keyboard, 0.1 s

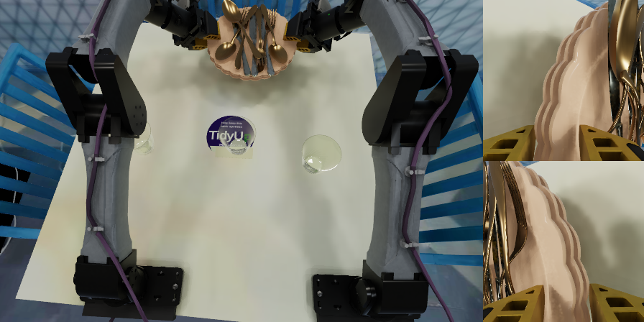R 117 477 520, -68 66 31, 70 71 4, 28. L -83 476 527, 69 69 23, 72 -69 -8, 27. Camera 574, -2 93 37, 100 2 0

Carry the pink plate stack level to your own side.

R> r5 w1 i1 x10 L> d1 r8 i1 x11
